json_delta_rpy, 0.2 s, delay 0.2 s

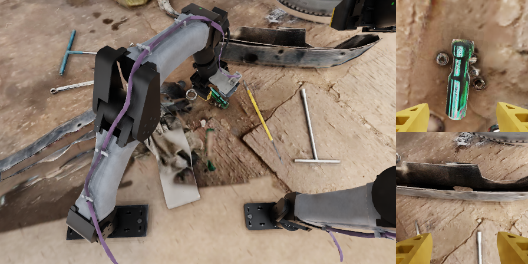R 416 -349 298, 66 -2 -75, -3 -100 0, 52. L 393 -70 62, -12 -29 -95, -71 69 -12, 55. Camera 59 4 584, 33 -3 -94, -3 -100 2

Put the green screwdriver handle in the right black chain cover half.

{"left": {"position": {"x": -0.7, "y": -0.2, "z": -9.9}, "rotation": {"roll": 0.2, "pitch": -0.1, "yaw": 0.0}, "grip": 0.58}}
